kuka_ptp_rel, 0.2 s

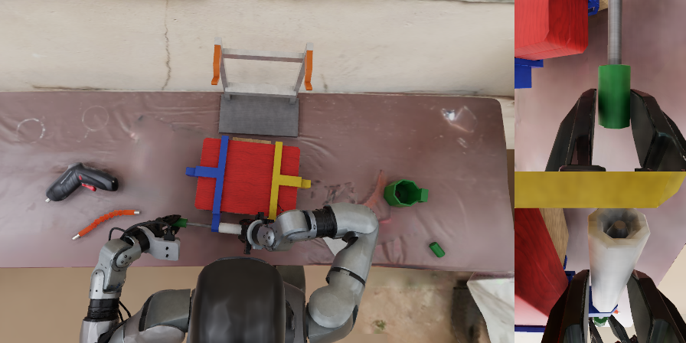R joints -75 -37 62 -39 -86 -69 32, 143 29 84, 6 48 -88, -100 7 -3, 24. L joints 32 51 29 -31 8 -22 -59, 155 193 80, 40 -52 -75, -85 9 -52, 23. Camera 158 2 860, 17 -1 -98, 4 -100 2

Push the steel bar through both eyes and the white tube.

R: GRIP(0.0)
L: PTP_REL {A1 -0.11, A2 -0.16, A3 -0.55, A4 -1.59, A5 0.46, A6 1.61, A7 0.09}
L: GRIP(0.0)
